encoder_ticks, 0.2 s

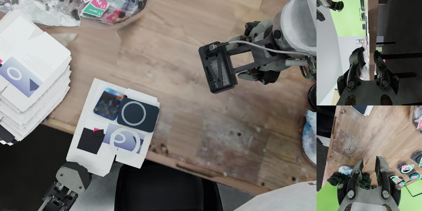R joints 6 -61 -24 -105 -19 -24 55, 320 -39 142, -6 20 -98, 97 26 -1, 34. L joints 113 -95 -122 -58 159 57 82, 144 234 3, 82 -57 -7, -7 2 -100, 25. Camera 151 208 834, 14 -15 -98, -2 -99 15
2120,1349,1771,858,1833,1778,2675,34,3334,973,666,1387,3856,2697,2983,25

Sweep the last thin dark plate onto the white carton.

2120,1349,1771,858,1833,1778,2675,34,3354,983,654,1387,3814,2700,3020,26
